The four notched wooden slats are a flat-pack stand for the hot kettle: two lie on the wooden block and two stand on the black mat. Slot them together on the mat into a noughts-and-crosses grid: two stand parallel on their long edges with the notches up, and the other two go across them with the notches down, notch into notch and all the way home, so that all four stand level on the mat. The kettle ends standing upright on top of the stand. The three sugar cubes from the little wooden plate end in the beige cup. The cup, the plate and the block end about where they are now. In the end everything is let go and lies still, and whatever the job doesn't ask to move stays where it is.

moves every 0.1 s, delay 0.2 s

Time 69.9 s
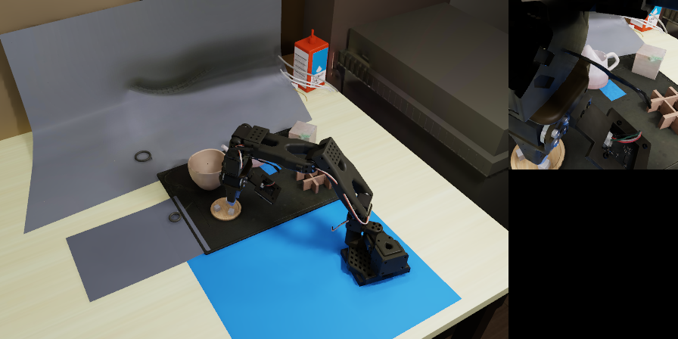C541 R490678429490599505536499593017

R499502498
R499501498
R499501498
hold
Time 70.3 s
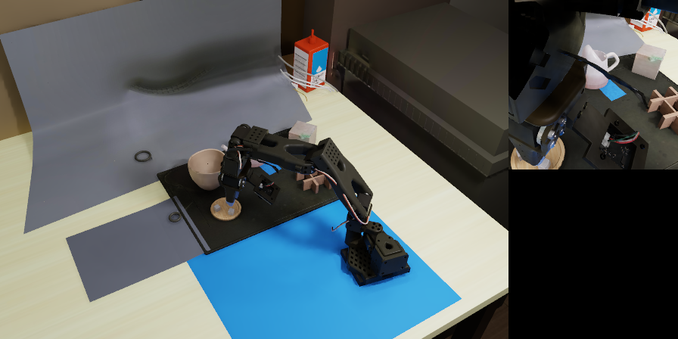C541 R490678429490599505535499594017

hold
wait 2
R500506500
R500511500
R500511499
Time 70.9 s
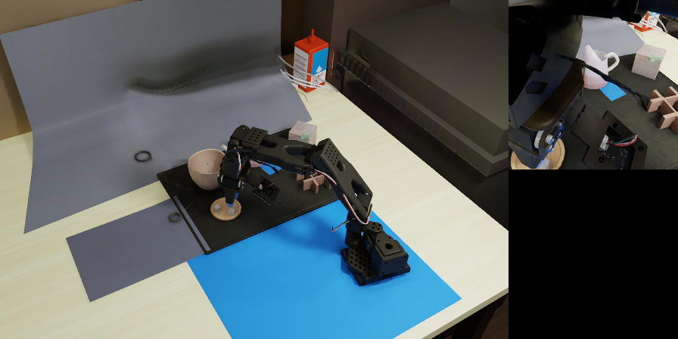C541 R490679429490599505534499594017

R500507499
R500507500
R500508500
R500509500
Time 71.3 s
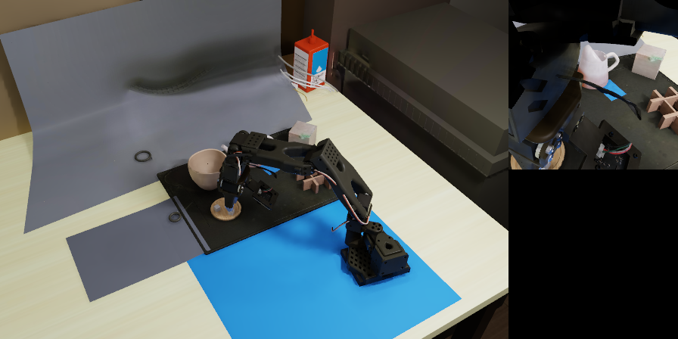C541 R489682429489599505534499594017

R501508500
R501506498
R500506497500499499500
R499504498500499500483
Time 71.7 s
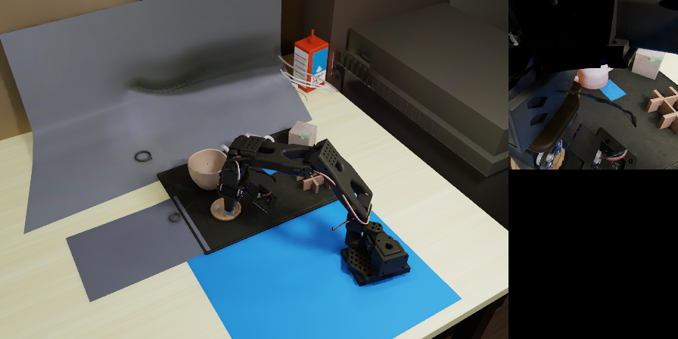C541 R489684429489599505534499594017

R500502500500500500483
R500501500500501500492
R501501500500501500493
R501501500500500500493
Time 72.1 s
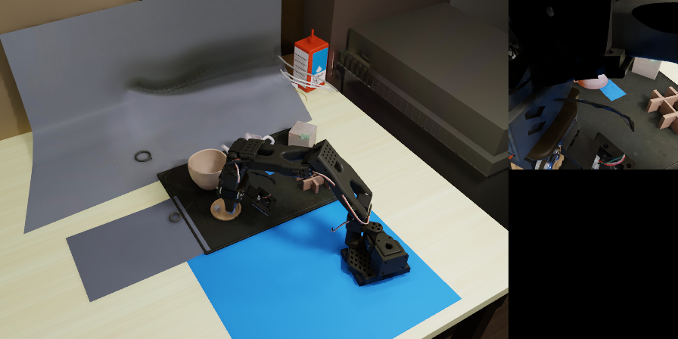C541 R489685428490599505533499594008

R500501500500500500493
hold
hold
hold
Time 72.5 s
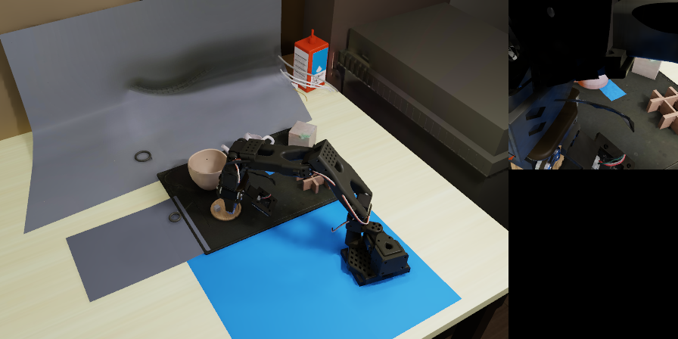C541 R489685428489599505533499594008

hold
R501483500501501502493
R502466499502501505493
R499462505504503511493
R497467511505505514493
R494474517506507515493
R490477522506509516493
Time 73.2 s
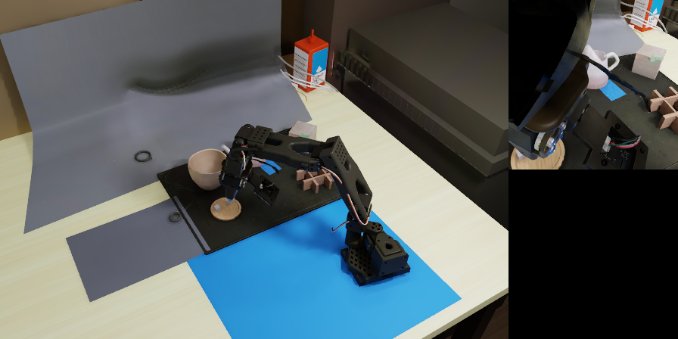C541 R489675428481598509534498594008

R490486527505510514493
R488490530506510514493
R493493520504506508493
R495495517503505506493
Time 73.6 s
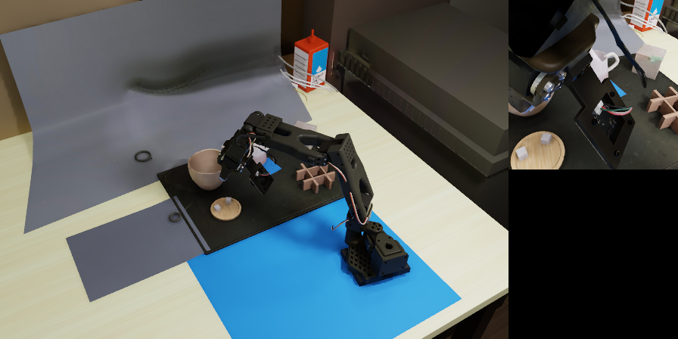C541 R484667436462591519543499590008

R493494520504506509493
R494494521504506509493
R496495514502504505493
R497498512502504505493
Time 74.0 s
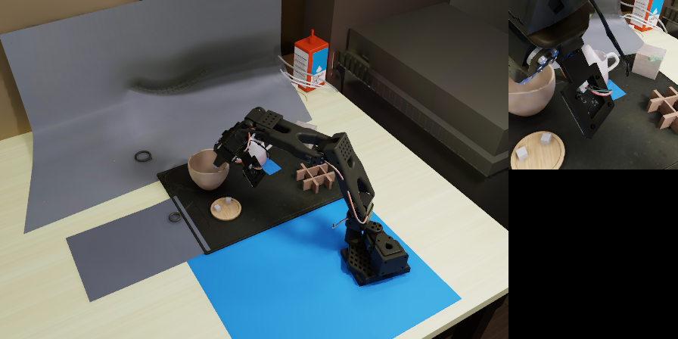C541 R481666443454585526548499587008

R498501511502504505493
R500503510501504504493
R500503509501503504493
R500503509501503503493
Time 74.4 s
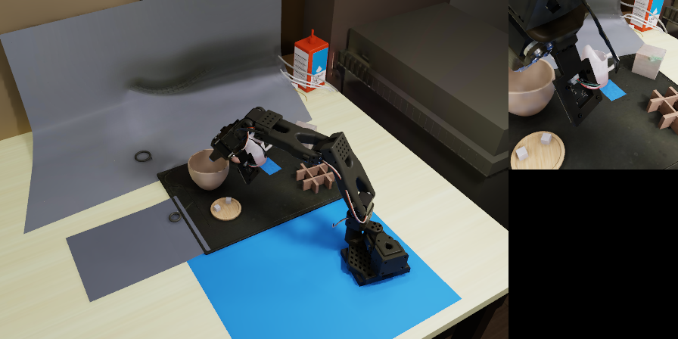C541 R479665446449580531551500586008

R500503510501503503493
R499502510502503504493
R501503507500503502493
R503501504
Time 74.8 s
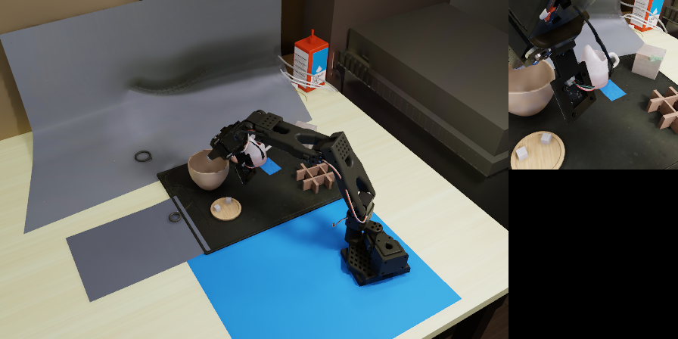C541 R478666449445576534553500585008

R502500504
R502499504
R502498504
R502498504
